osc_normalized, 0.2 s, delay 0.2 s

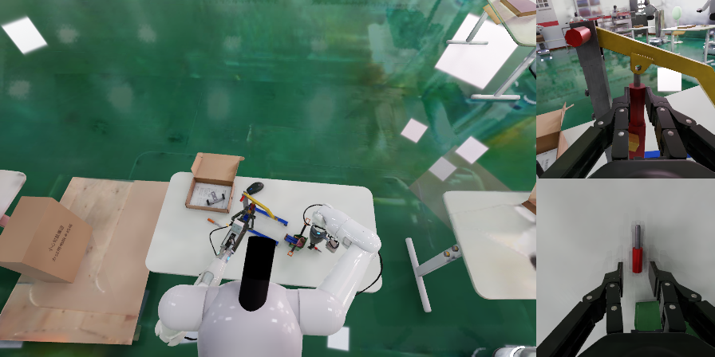R 388 -282 26, 4 -6 -100, -82 57 -7, 29. L 507 42 215, 91 -42 2, -41 -90 -11, 18. Camera -116 -36 1495, 52 0 -85, 3 -100 1

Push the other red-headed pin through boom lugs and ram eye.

[0.002, -0.006, -0.039, 0.000, 0.000, 0.000, 0.37, 0.000, 0.000, 0.000, 0.000, 0.000, 0.000, 0.82]
